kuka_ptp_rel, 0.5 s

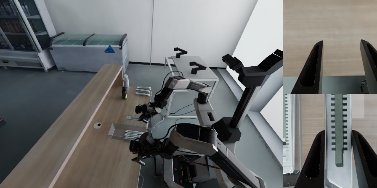R joints 35 147 -100 5 -33 23, 498 -92 113, 63 -14 -76, -5 -99 14, 22. L joints -18 133 -64 -31 12 -9, 500 204 136, 71 -4 -70, -6 -100 0, 33. Camera 422 538 864, 8 -78 -62, -99 -11 0

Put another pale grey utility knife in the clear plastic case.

R: PTP_REL {A1 3.00, A2 6.49, A3 -14.45, A4 9.65, A5 -2.26, A6 2.61}
R: GRIP(0.0)
L: GRIP(33.7)
